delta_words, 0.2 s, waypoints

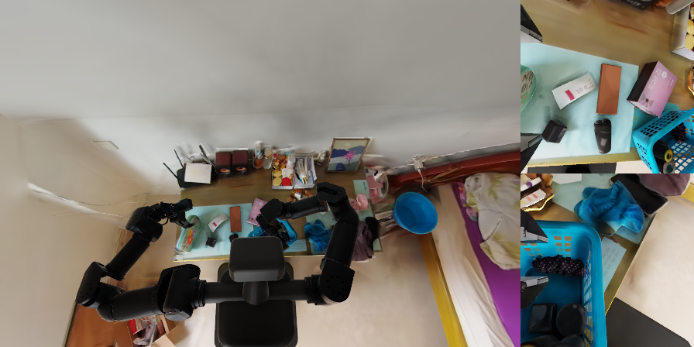R 125 1232 191, 41 91 -2, -78 35 -52, 37. L -322 1156 260, 49 87 10, 20 0 -98, 90. Camera 1396, 1 92 39, 100 -1 0

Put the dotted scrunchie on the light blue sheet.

R right 2 up 1 away 2 tipaway 0 close 1 L left 1 down 1 tipaway 0 close 1
